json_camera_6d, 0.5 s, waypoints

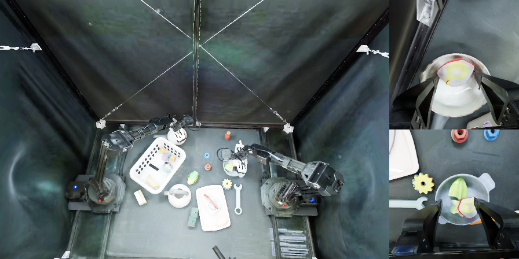R 209 191 1202, -29 45 84, 2 -88 48, 55. L -92 39 1355, 22 35 91, 49 77 -41, 60. Camera 1248, 1 -45 -89
{"right": {"position": [0.209, 0.191, 1.202], "rotation": [-0.957, -0.157, -0.245, 0.023, -0.879, 0.476], "gripper": 0.055}, "left": {"position": [-0.092, 0.039, 1.355], "rotation": [0.844, -0.537, 0.001, 0.490, 0.770, -0.409], "gripper": 0.060}}

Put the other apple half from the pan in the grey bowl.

{"right": {"position": [0.209, 0.191, 1.202], "rotation": [-0.957, -0.158, -0.244, 0.023, -0.879, 0.476], "gripper": 0.056}, "left": {"position": [-0.093, 0.034, 1.357], "rotation": [0.968, -0.243, 0.066, 0.250, 0.895, -0.370], "gripper": 0.061}}
